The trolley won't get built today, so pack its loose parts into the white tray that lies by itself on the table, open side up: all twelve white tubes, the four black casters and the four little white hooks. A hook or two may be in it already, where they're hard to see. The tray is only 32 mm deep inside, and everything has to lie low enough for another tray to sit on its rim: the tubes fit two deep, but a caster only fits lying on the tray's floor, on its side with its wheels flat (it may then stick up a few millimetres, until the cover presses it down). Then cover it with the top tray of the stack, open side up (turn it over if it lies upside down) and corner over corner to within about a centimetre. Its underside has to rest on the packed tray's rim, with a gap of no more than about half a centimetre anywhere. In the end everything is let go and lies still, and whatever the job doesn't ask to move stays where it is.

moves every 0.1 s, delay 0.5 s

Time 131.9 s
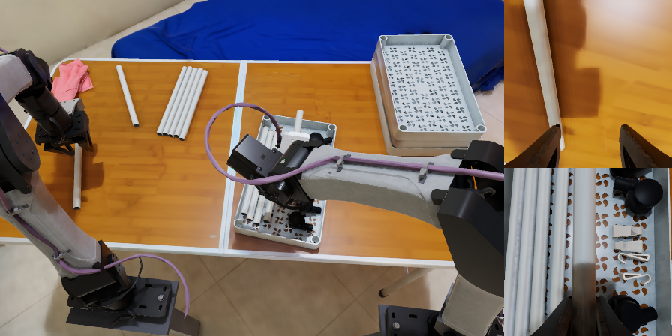C560 R513660337512585551598499479015 L390661360501600498598500520040

R499503499 L490493506501499500500
R499503499 L490493506
R499503499 L490492506
R499503499 L491493506
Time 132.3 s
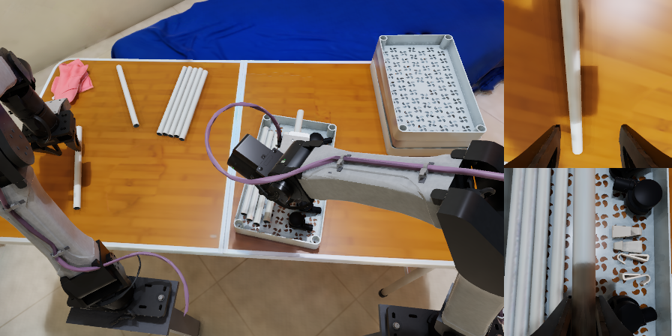C560 R513660337512585551598499478015 L383661361501600498597500522040

R499503499 L494493506
R500503499 L497493506
R500502499 L499493506
L498493506
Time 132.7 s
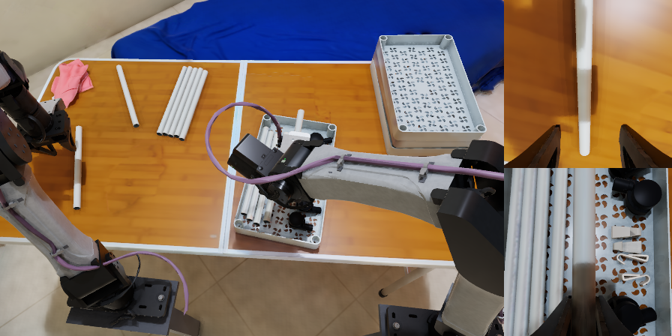C560 R513660337512585551598499478015 L380661361501600498597499523040

L498493506
L498493506
L499494505
L501497503
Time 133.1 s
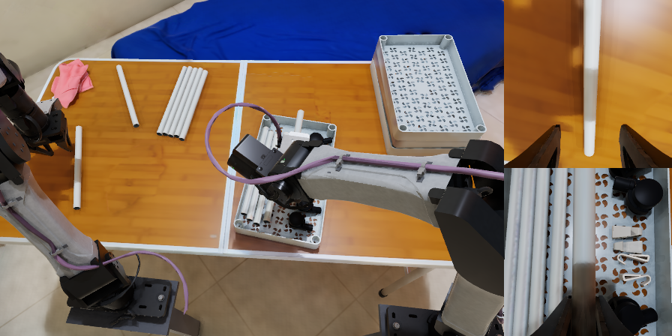C560 R513661337512585551598499478015 L379661361501600497597499523040

L502499501
hold
hold
hold
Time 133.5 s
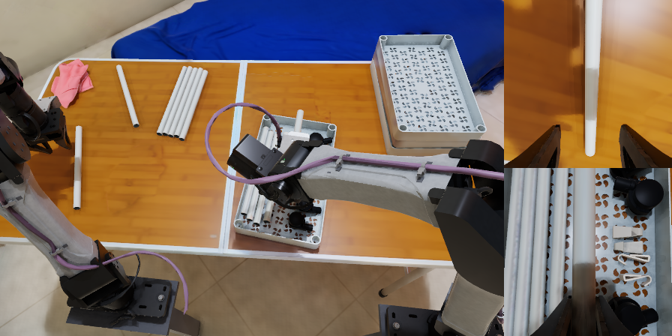C560 R513661337512585551598499478015 L378660362501600498597500523040

hold
hold
hold
hold
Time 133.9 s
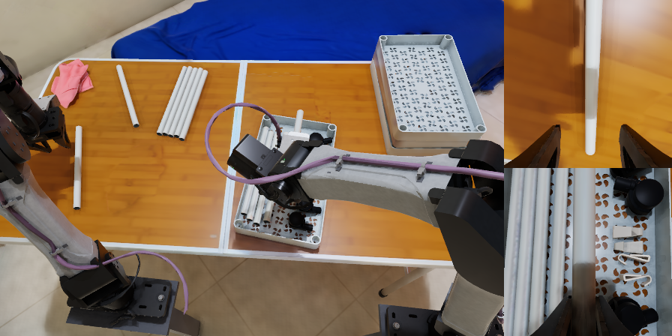C560 R513661337512585551598499479015 L378659362501600498597500523040

R493505493500502500490 L500512501
R486511486500503500490 L500524502500501500500
R488525488500504500490 L500538502
R490534491501503500490 L501548501500502500500
R495531498502504501490 L501542501
R498529501502503501490 L500535503
R497525504503503502490 L498528505503502502500
R492518505504502503490 L499526504502501502500
R489513505504502502490 L500527502
